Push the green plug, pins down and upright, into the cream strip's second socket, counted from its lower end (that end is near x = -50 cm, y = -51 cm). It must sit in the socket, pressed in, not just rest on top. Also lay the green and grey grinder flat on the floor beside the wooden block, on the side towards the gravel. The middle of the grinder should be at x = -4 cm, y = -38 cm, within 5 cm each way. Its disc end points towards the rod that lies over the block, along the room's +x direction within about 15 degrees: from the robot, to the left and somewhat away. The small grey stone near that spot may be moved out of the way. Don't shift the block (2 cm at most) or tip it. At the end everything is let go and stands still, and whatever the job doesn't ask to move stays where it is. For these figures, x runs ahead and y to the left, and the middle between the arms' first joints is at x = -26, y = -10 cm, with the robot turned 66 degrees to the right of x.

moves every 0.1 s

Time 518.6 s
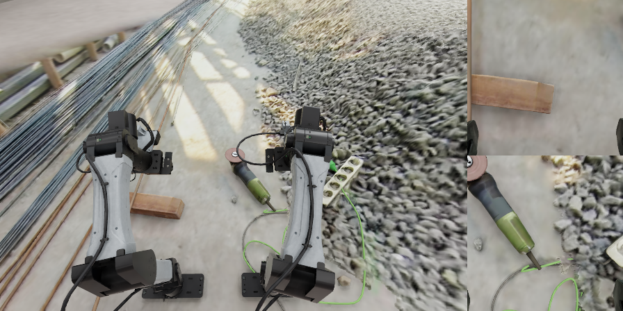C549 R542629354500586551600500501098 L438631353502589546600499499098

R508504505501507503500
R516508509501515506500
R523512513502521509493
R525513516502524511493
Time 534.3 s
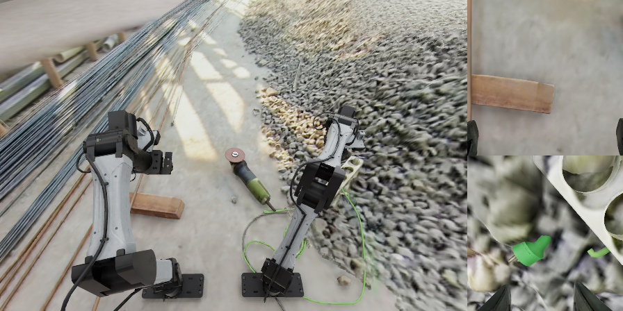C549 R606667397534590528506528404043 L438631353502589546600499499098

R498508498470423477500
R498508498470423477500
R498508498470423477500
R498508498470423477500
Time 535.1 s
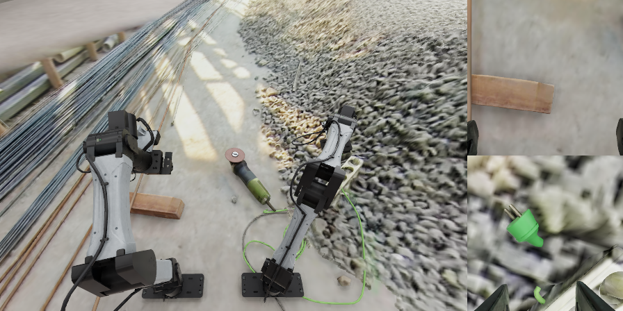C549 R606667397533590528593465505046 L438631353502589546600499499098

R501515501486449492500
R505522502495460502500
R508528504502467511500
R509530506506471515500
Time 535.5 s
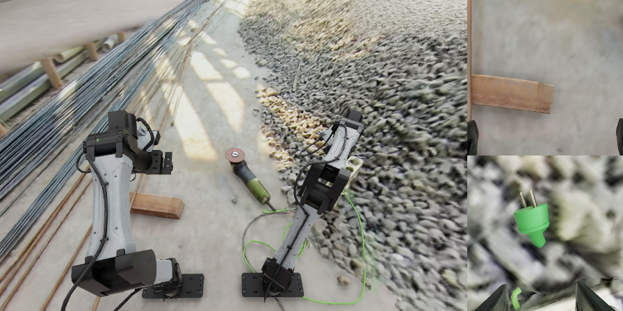C549 R610672395523592531585466541046 L438631353502589546600499499098

R502522509507478513500
R495515514508482510500
R491509515508486508500
R491507516508487507500
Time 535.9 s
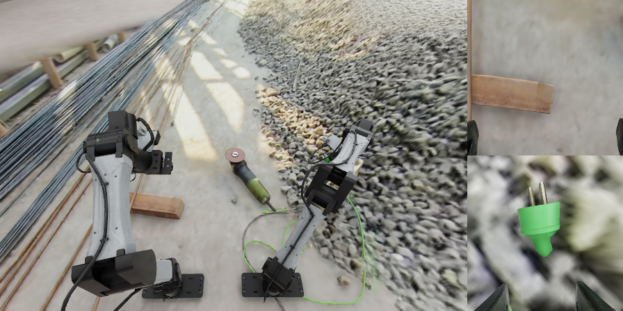C549 R612679395510593536581472551046 L438631353502589546600499499098

R494507513506491506500
R494508511504493505500
R495507509504495504500
R495507508503496503500
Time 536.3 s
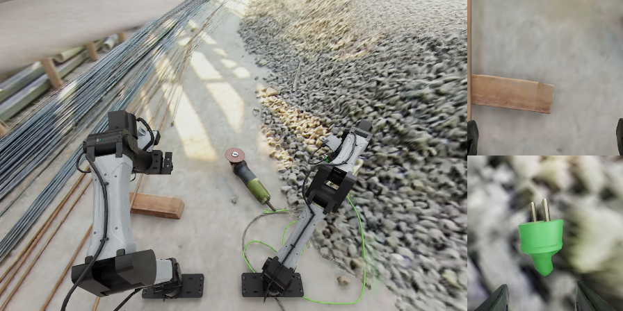C549 R611681398507592538579472554046 L438631353502589546600499499098

R495509508503497503500
R495511509503497503500
R495512508503497504500
R494511506502497504500
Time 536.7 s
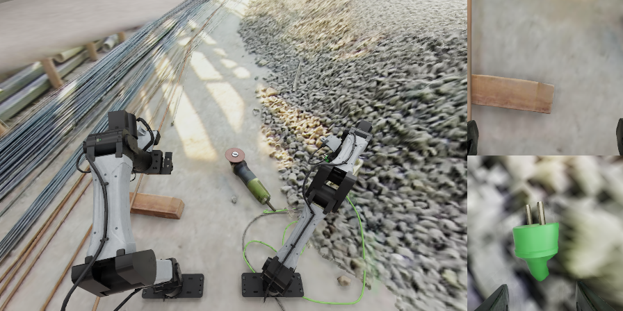C549 R612681399507592539579471554046 L438631353502589546600499499098

R494509505502497504500
R493507504502497504500
R494506504502497504500
R493506504502497504500
R493506504502497504500
R493505504502497503500
R493505504502497503500
R493505504502497504500
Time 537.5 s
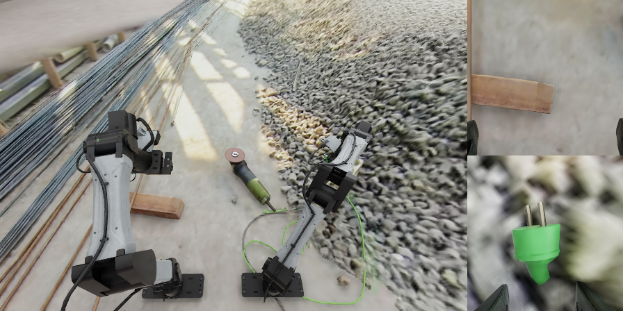C549 R612682399507592539579471554046 L438631353502589546600499499098

R494506503502498504500
R494505503502498504500
R493506503502497504500
R493506504502497504500
R493506504502497504500
R493506504502497504500
R493506504502497504500
R493506503502497504500
R494506503501498503500
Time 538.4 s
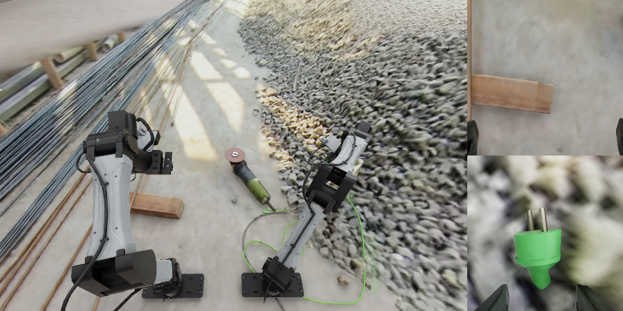C549 R611683400505591540579472554046 L438631353502589546600499499098

R495505501
R496503501
R497503501
R497503500
R498503500
R498503500
R498503500
R497505502
R496507504
R496510505
